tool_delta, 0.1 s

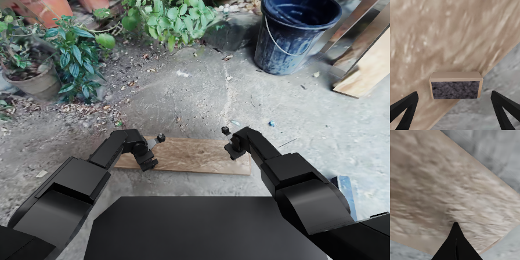R 179 742 299, -1 100 -1, 85 2 53, 0. L -209 713 272, 2 100 -1, 56 -2 -83, 99. Base. Camera 774, 0 87 50, 100 0 0

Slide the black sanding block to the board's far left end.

R497502503499500500500 L502502501500500500500 B500500500
